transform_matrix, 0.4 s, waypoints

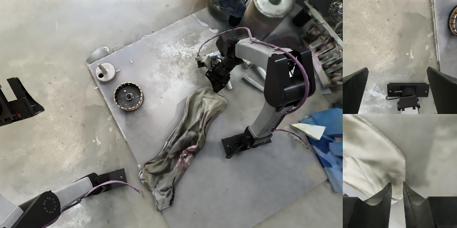R 265 -276 17, -20 41 -89, 60 -67 -44, 16. L 281 378 308, 45 0 -89, 1 -100 0, 87. Camera 73 -3 784, 18 -5 -98, -27 -96 0
right matrix: 0.775 0.600 -0.202 0.265 0.623 -0.668 0.408 -0.276 0.110 -0.441 -0.891 0.017; gripper: 0.016
left matrix: 0.893 0.014 0.451 0.281 0.014 -1.000 0.003 0.378 0.451 0.004 -0.893 0.308; gripper: 0.087

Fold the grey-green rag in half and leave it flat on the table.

right matrix: 0.771 0.601 -0.211 0.264 0.629 -0.665 0.403 -0.278 0.102 -0.443 -0.891 0.010; gripper: 0.000
